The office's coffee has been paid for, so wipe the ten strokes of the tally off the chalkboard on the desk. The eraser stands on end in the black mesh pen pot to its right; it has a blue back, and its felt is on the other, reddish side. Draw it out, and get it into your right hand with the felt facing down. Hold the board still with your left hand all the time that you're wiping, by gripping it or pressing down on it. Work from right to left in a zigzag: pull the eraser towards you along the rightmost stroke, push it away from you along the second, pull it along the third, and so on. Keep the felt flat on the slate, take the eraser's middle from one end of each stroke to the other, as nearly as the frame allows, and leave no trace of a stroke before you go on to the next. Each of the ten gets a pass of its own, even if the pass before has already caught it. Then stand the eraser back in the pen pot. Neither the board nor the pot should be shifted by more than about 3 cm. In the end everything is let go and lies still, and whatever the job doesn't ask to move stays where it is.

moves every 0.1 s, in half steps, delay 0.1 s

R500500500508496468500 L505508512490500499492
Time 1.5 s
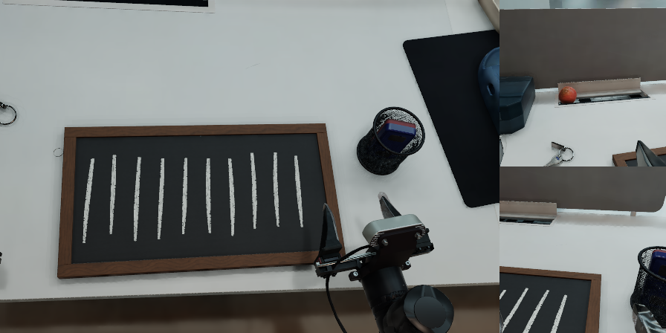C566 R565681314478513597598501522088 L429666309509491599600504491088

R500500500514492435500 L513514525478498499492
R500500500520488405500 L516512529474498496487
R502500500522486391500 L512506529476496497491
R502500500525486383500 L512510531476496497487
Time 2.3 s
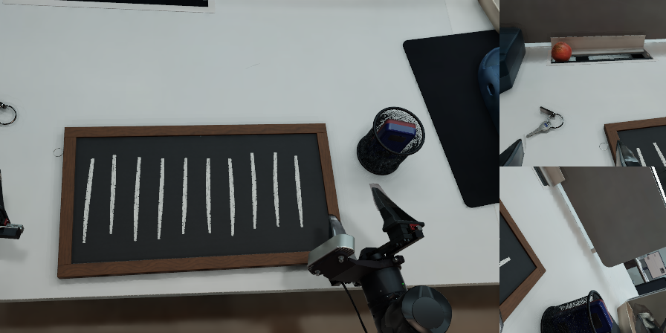C566 R566682314477514596537410522088 L434673318508524597600499492059

R502500500522488399500 L516516529472498496491
R507488512507490424500 L516516529472496496488
R517476523491494443500 L516518527472496496492
R522456533489496457494 L516520527472498496487
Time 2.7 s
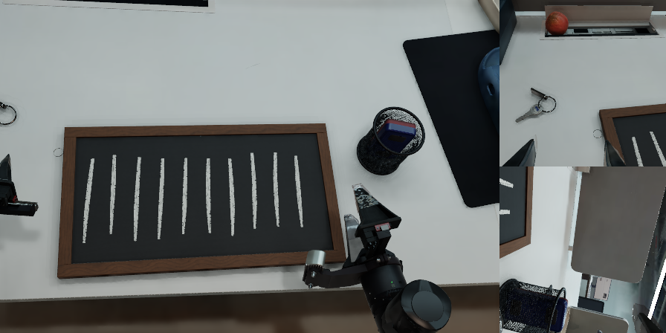C566 R568683316479523595482403519088 L437676324507541591600497494043

R520448535488494459494 L514520527472498496491
R522460535484492459493 L516520527470498496487
R522468535482492461500 L520520527470500494491
R524476535478490463495 L521522525470500494488
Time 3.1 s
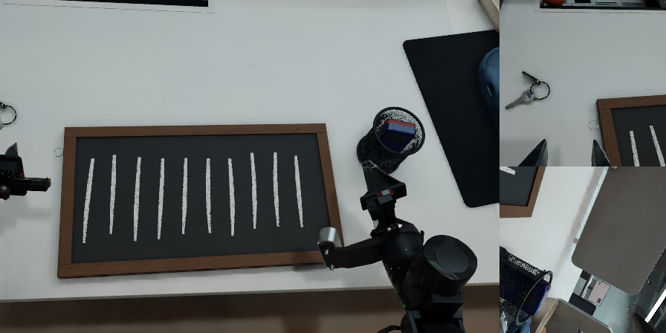C566 R572676322484538591458414528080 L440680329506557582600495497027

R526480538478490463500 L521524525470500496492
R526482538478488463495 L519526525470498496490
R526486536478486463500 L519526525470498496493
R530488538476486463494 L521528523470500496493
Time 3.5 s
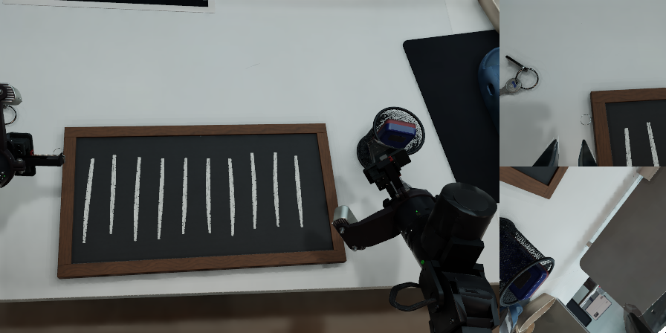C566 R577673329489554583438431537074 L443684335506571570600492499014

R530492538476484465500 L521528523470500496500
R532496536474484464495 L519532523470498494500
R532498536474484466500 L519534523470498494500
R532502536474482466495 L519536521470498496493
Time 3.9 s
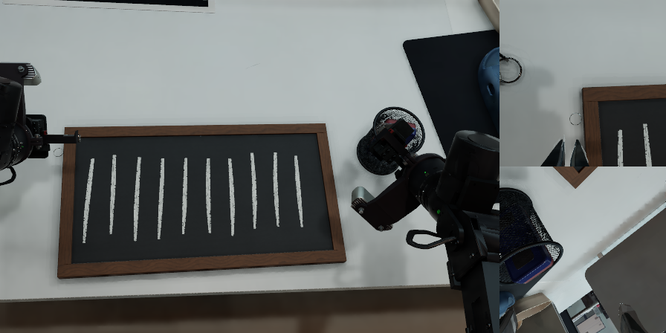C566 R582672337494569572422452539068 L447689341507582556600491501007

R532506534474480468500 L517534521470498496493
R530510532472480468494 L515536519472498496500
R530512532472480470500 L515538517472500496500
R519508517481486481500 L510524507482500497500
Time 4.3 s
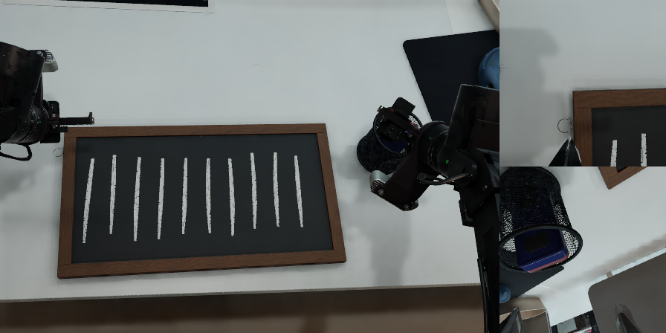C566 R587674344500581559410474536062 L450696346508591541599490504000

R517510513483486483500 L510520505484500497500
R517510515483486483500 L510518509484498497500
R521510519483486483500 L509522511484498497500
R514504509489492489500 L504514500488498499500
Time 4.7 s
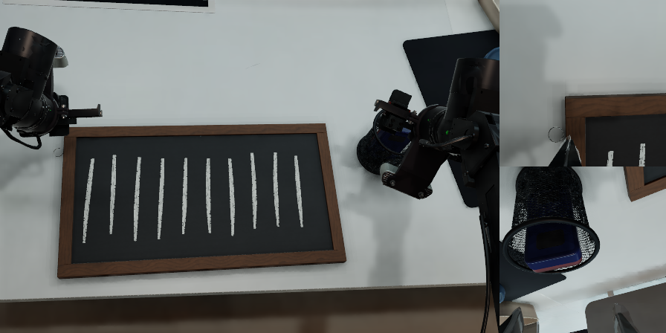C566 R590677348503587550405487529061 L451700349508594533599489505000

R512504505490494491500 L504510500490500499500
R510504505490492491500 L506510502490500497500
R510506507490492491500 L506512502490500497500
R510506507490492491500 L506512500490500497500
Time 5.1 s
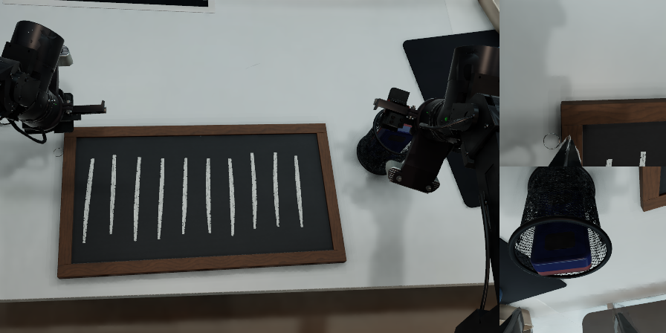C566 R592679350505589544403494524061 L452703351509596528599489506000

R510506507488492491500 L506510502490498497500
R510506507488492491500 L506510502490498497500
R508502502492496494500 L502506498492500500500
R504498498 L500502496
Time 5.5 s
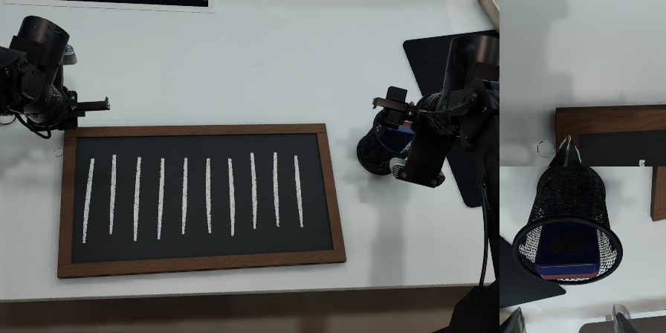C566 R593681352507592539402499520061 L453705352509597524599489507000

R502494498 L500500496
R502494498 L500500496
R502494498 L500500494
R502494498 L500498494
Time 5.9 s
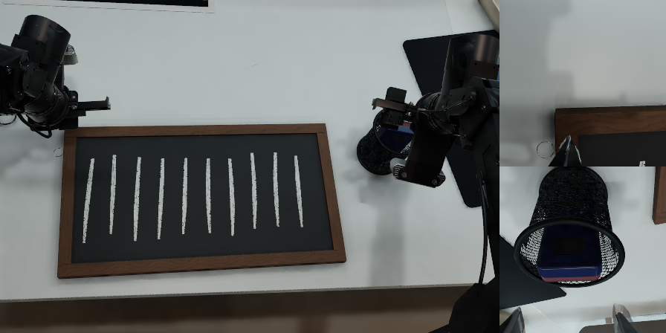C566 R593681351508592538402500520061 L453705352509597523599489507000

R502496500 L500498496
hold
hold
hold
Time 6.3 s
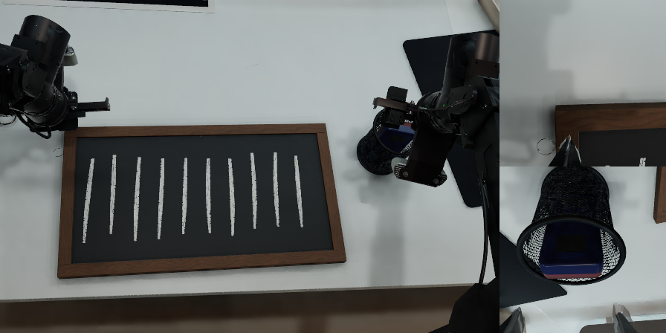C566 R593680351508592538402501520061 L453705351509597522599489507000

hold
R502526502 L500516502
R502546504 L498528504
R502544504 L498528504
R502534506 L498526502
R502530506 L500522502
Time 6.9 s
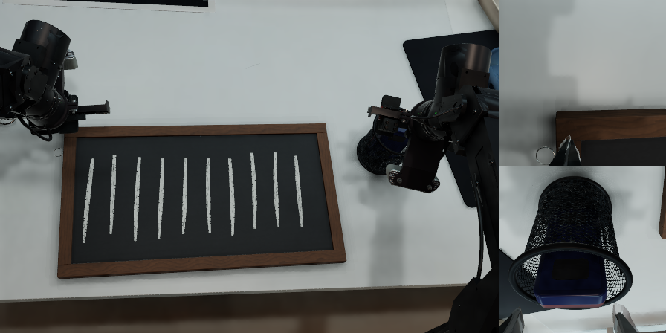C566 R593687351508592537402501520061 L453708352509597522599489508000

R502526504 L500520502
R502522504502500500495 L500518500
R502520502504500500495 L502514500
R500522500 L500514500
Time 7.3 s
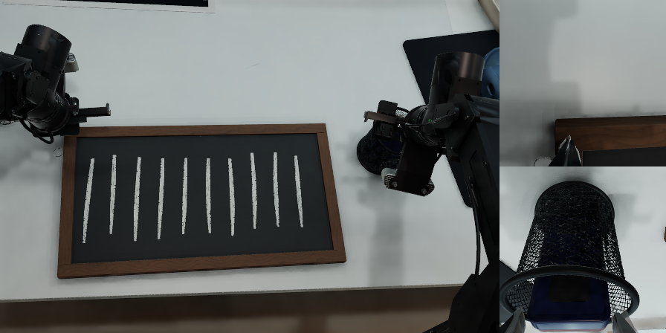C566 R593691352508592538402501520058 L453711352509597522599489508000

R500514502 L500512500
R500510504 L500516500
R500512502 L500520498
R500514500 L500520498
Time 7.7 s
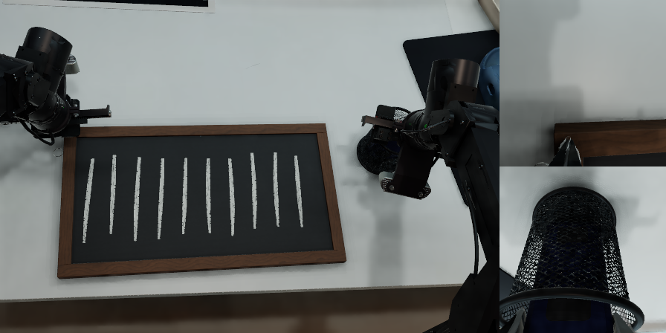C566 R593694351508592539402501520056 L453712352509597522599489508000

R500506500500500500460 L500516500
R500502500500500500460 L500516500
R500502498500500500460 L500516498
R500502498500500502460 L500516498
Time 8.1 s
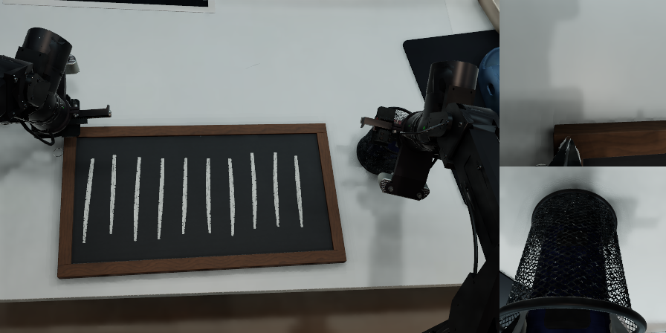C566 R593695352508592539402501520052 L453712352510597523599488508000

R500502498500500502460 L500516498
L500516498
L500516498
L500516496
L500516498
L500516498
L500516498
R500480498 L500514498
R500458496 L500516498
